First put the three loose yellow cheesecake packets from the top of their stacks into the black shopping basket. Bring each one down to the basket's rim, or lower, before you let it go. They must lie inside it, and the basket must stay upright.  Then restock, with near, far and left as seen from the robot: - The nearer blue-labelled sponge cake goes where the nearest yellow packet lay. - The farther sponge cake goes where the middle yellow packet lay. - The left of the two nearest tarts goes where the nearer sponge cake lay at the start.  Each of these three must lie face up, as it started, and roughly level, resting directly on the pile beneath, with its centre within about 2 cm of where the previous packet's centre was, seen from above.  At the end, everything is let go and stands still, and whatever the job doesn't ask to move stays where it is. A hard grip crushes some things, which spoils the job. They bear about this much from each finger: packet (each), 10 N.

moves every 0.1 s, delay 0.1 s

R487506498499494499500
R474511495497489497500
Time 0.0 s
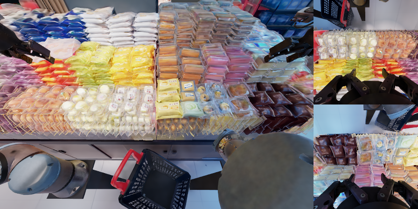C551 R627563355499588548400498501088 L387565357500589546400499501088

R450522491495479494500
R431530487493471492500
R415537484491463490500
R406541482490459489500
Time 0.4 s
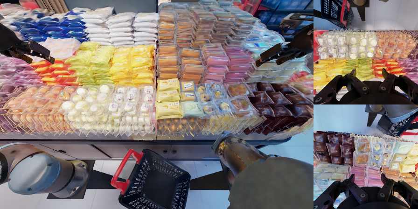C551 R617568354496590544401502487088 L387565357500589546400499501088

R400544481490456489500
R397545480490455488500
R396546480489454488500
R395546479489454488500
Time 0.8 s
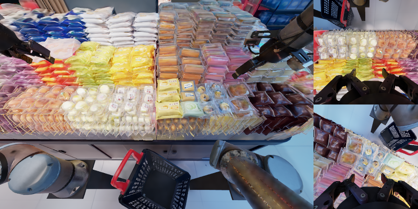C551 R594578350490594534412508453088 L387565357500589546400499501088

R395547479489454488500
R395547479489454488500
R394547478489454488500
R394547478490453488500
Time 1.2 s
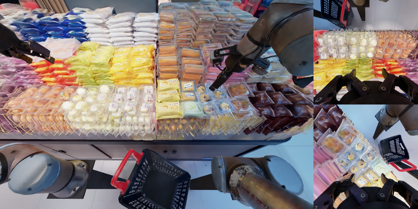C551 R569589345489597521438509422088 L387565357500589546400499501088

R394546479490453488500
R394546479490453488500
R411540482490457489500
R427534485491460489500
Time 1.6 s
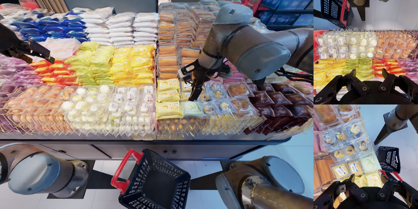C551 R543600341493599508473506404088 L387565357500589546400499501088

R443535488494471492500
R454538490496480495500
R467542493498489497500
R476545496499494499500
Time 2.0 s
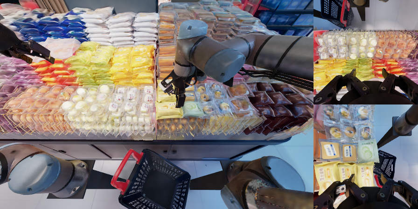C551 R528609338499600501499501400088 L387565357500589546400499501088

R486536497
R492525498
R496515498
R498508499
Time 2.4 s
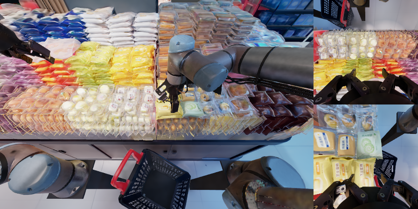C551 R524617337500600500503500400088 L387565357500589546400499501088

R499504499
R499502499
hold
hold
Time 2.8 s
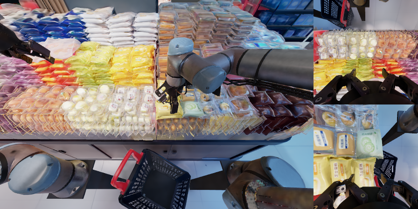C551 R523619337500600500503500400088 L387565357500589546400499501088

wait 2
R500500500
R501501500
R501502501
R501503501
R500504501
R500504501
R500504501
R501503501
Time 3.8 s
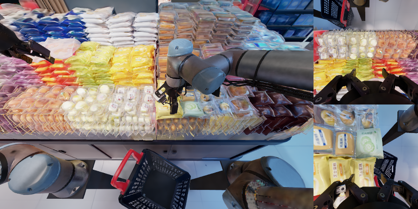C551 R523620337500600500503500400088 L387565357500589546400499501088

R501502500
R501502500
hold
R500502501
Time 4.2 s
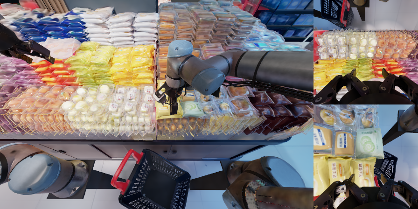C551 R523620337500600500503500400088 L387565357500589546400499501088

hold
R500500500
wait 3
R500500496
R500501492
R500502489
R501502486
R500501489
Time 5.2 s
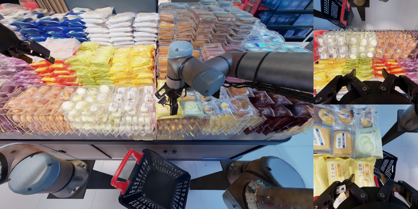C551 R523621336500600500503500400088 L387565357500589546400499501088

R500498493
R500498496
R500498498
hold
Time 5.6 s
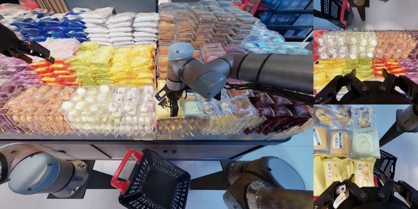C551 R523621334500600500503500400088 L387565357500589546400499501088

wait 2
R500499506503500500500
R499500512506501500500
R499506513510501500500
R500512510512501500500
R500517507513501501500
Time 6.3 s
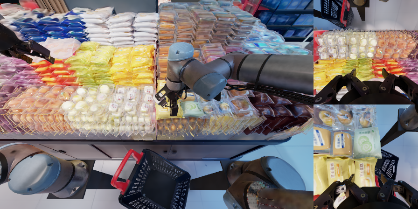C551 R523621335500600504503504400088 L387565357500589546400499501088

R500521504514500501500
R500517503511500501500
R501512502508500500500
R501507501504500500494
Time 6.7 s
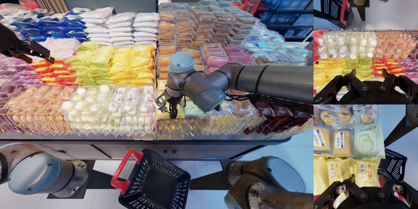C551 R523625337499599515502515401088 L387565357500589546400499501088

R501503500502500500494
R500501500501500500494
hold
R500492499
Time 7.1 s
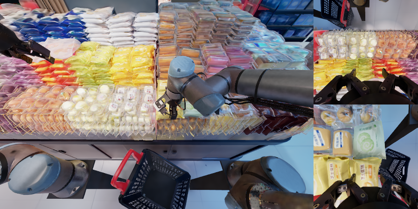C551 R523626337499598517502517402082 L387565357500589546400499501088

R500482497
R500469495
R500458493
R500464494
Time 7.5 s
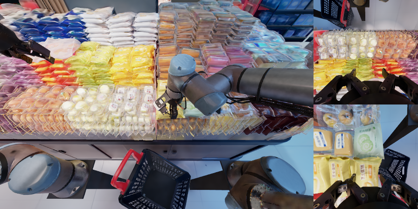C551 R523623336499598518502518402082 L387565357500589546400499501088

R500474496
R500484498
R500491499
R500495500
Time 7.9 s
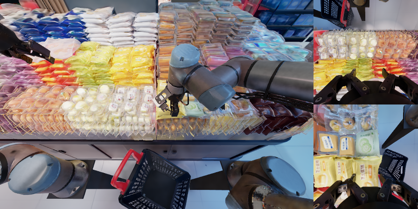C551 R523616335499598518502518402082 L387565357500589546400499501088

R500497500
R499498500
hold
hold
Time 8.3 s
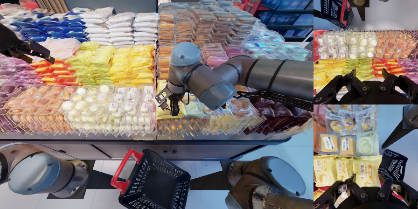C551 R523615335499598518502518402082 L387565357500589546400499501088

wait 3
R499501486
R497501472
R495500446
R493500425
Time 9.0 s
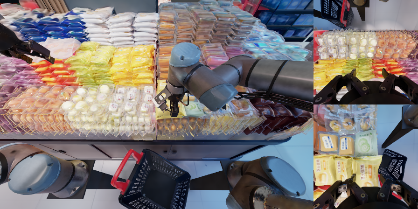C551 R523615332499598518502518402082 L387565357500589546400499501088

R492504408
R491507397
R491517392
R490524390
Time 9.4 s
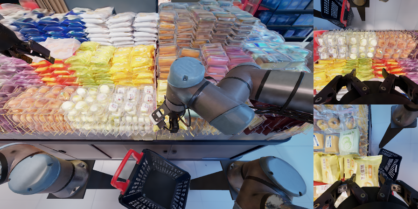C551 R520616312499598517502517402082 L387565357500589546400499501088

R491538393
R491549397
R492564408
R493577416499500500500
